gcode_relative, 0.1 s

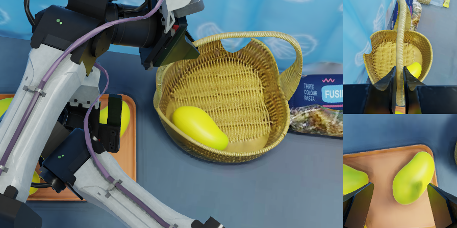R 362 172 100, 75 2 -67, 0 -100 -2, 86. L 448 0 254, 23 -87 -44, -94 -31 12, 9. Camera 58 -21 1047, 33 5 -94, 14 -99 0

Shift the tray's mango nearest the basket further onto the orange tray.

T1 G91 G1 X-1.2 Y-1.4 Z-3.1 A0.1 B0.2 C-1.5 S87.0
T2 G91 G1 X0.0 Y0.0 Z0.0 A0.0 B0.0 C0.0 S0.0
